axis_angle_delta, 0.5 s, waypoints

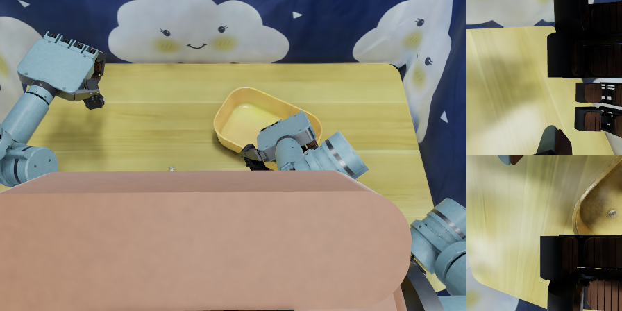R 351 -141 77, -54 -36 -76, -83 39 40, 143, tips -77 -43 123, -125 -203 93, -99 -215 88, -14 -81 62, 5 -92 52. L 508 274 167, 2 15 -99, 100 9 4, 21, tips -72 82 101, -70 109 105, -48 122 106, -12 82 60, 8 91 52. Camera 8 -14 846, 44 -2 -90, -1 -100 1

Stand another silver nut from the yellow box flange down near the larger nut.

right position: -0.6 -0.2 0.0; rotation: -0.05 0.04 1.00 2.8; gripper: 14.5; thumb: 0.0 0.0 0.0; middle: 0.0 0.0 0.0; ring: 0.0 0.0 0.1; little: 0.0 0.0 0.0
left position: 0.0 0.0 0.0; gripper: 2.1; thumb: 0.0 0.0 0.0; index: 0.0 0.0 0.0; ring: 0.0 0.0 0.1; little: 0.0 0.0 0.0
